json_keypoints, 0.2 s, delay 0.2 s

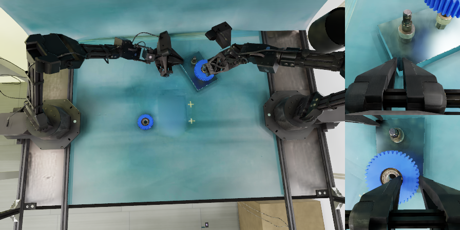R 196 -162 103, 25 32 -92, 48 -86 -17, 23. L 253 -46 38, 5 -86 -50, -100 -6 0, 6. Camera -158 9 884, 20 -1 -98, -4 -100 0
{"right": {"points": [166.3, -200.3, 213.3, 185.6, -143.7, 107.1, 206.6, -181.1, 99.9]}, "left": {"points": [247.0, 57.7, 98.1, 240.5, -46.5, 37.7, 266.2, -44.9, 37.6]}}

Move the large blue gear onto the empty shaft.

{"right": {"points": [168.3, -198.5, 205.2, 192.4, -151.9, 96.8, 202.0, -169.1, 93.4]}, "left": {"points": [242.7, 58.7, 90.4, 235.8, -43.8, 27.2, 260.3, -42.4, 27.0]}}
